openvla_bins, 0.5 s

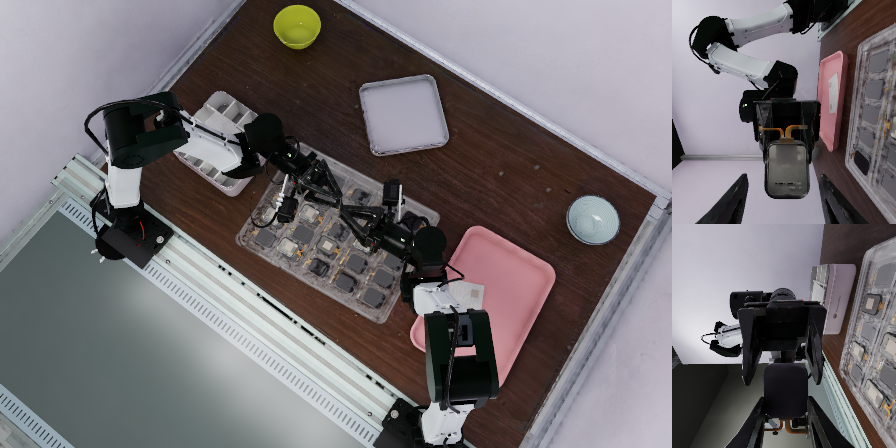R 20 -21 1058, -87 -48 14, 0 28 96, 33. L 1 -51 1064, 76 62 -19, 2 27 96, 56. Camera 1175, 0 -28 -96

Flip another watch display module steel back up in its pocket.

128 128 128 129 128 128 61 128 128 129 128 126 127 72
